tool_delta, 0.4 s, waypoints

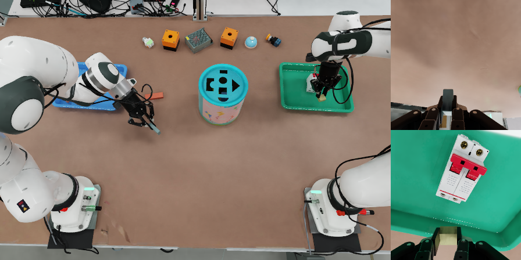R 559 950 537, 10 91 -41, 97 0 24, 29. L -209 942 383, 55 64 -53, 70 -1 72, 15. Camera 1024, -2 93 36, 100 2 0

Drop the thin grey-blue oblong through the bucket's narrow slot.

R499500501500500500471 L422566455494509556485
